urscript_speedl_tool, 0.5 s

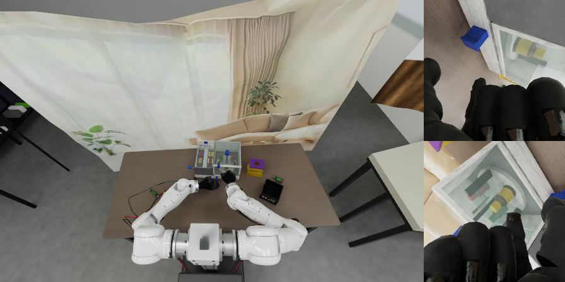R 77 1156 574, -9 96 26, 2 26 -97, 31, tips -28 -131 198, -5 -165 186, -18 -126 102, 0 -129 94, 5 -127 81. L -34 1238 586, 21 88 42, 94 -30 15, 50, tips -36 130 195, -20 185 194, -16 121 101, -5 122 92, 9 124 83. Camera 1317, -2 78 62, 100 3 0

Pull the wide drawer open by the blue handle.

speedl(in_tool([0.001, -0.001, 0.000, 0.00, 0.00, 0.00]), a=5) # right
rq_move(173) # right
set_thumb([0.000, 0.000, 0.000]) # right
set_index([0.000, 0.000, 0.000]) # right
set_middle([0.000, 0.000, 0.000]) # right
set_ring([0.000, 0.000, 0.000]) # right
set_little([0.000, 0.000, 0.000]) # right
speedl(in_tool([0.025, 0.040, 0.078, 0.25, 0.56, 0.64]), a=5) # left
rq_move(133) # left
set_thumb([0.007, 0.007, -0.002]) # left
set_index([0.006, -0.008, -0.002]) # left
set_middle([0.000, 0.000, 0.000]) # left
set_ring([0.000, 0.000, 0.000]) # left
set_little([0.000, 0.000, 0.000]) # left
